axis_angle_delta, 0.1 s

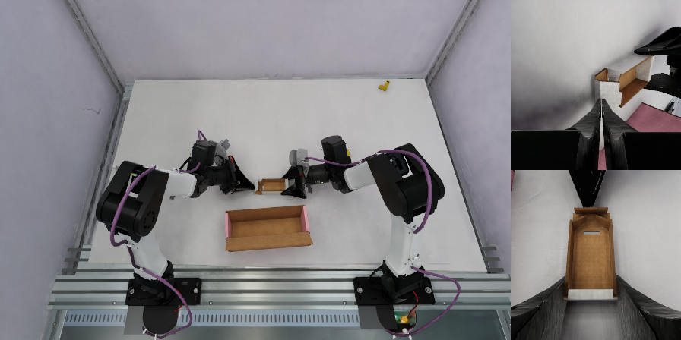R 310 -30 18, 0 95 -31, 100 0 0, 45. L 311 73 22, 36 -73 -59, 0 -63 78, 0. Camera -167 21 946, 50 4 -87, 0 -100 -4

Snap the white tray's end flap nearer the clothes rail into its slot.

right rotation: -0.17 -0.72 0.68 0.1; gripper: 3.8
left position: 0.2 -0.4 0.4; rotation: -0.82 0.43 0.37 1.3
